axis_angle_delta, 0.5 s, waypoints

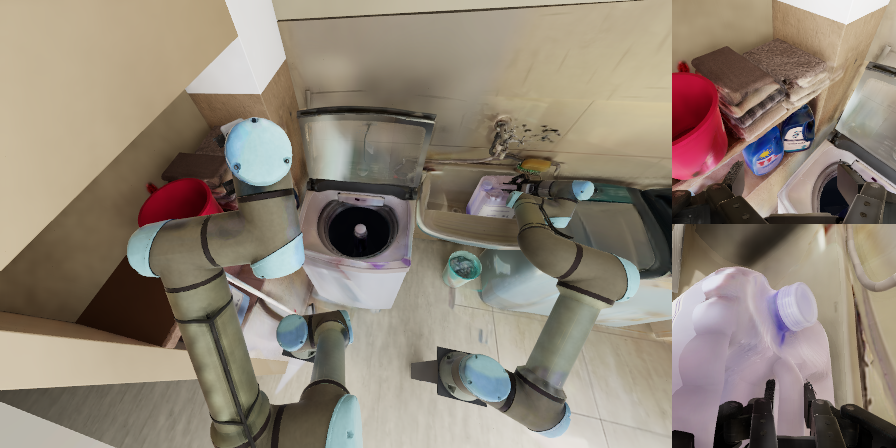R 878 -542 81, 58 49 -65, 72 7 69, 27. L 277 350 680, 49 51 -71, 72 -69 0, 82. Camera -57 42 1073, 50 20 -84, 21 -97 -10

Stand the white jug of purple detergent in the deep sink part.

right position: -0.1 -0.2 0.3; rotation: -0.65 -0.62 -0.44 0.3; gripper: 2.7
left position: 0.1 1.5 -0.3; rotation: 0.38 0.80 0.46 0.8; gripper: 7.5
